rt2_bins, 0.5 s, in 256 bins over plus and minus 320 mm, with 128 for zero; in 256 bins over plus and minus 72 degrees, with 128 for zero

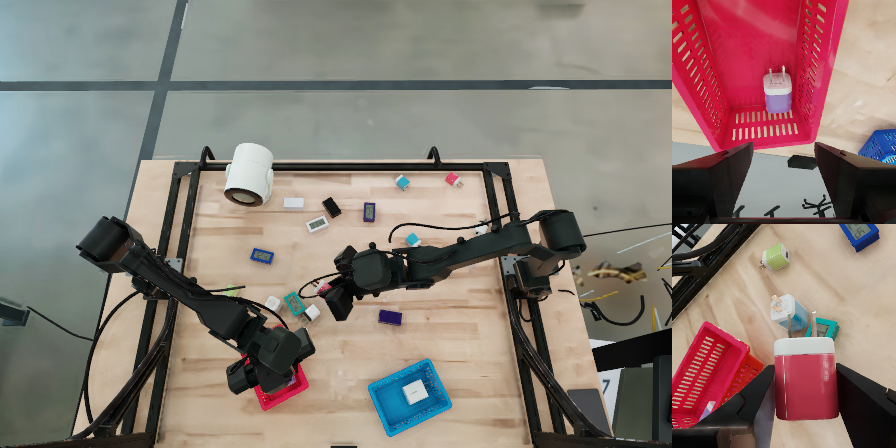R -40 41 130, 0 80 -59, 74 -40 -54, 28. L -218 133 89, -37 -30 -88, 44 -89 12, 53. Camera -292 21 1027, 43 0 -91, 0 -100 0

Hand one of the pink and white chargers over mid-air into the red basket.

0 125 133 128 130 133 123 255 128 128 128 128 128 128 84
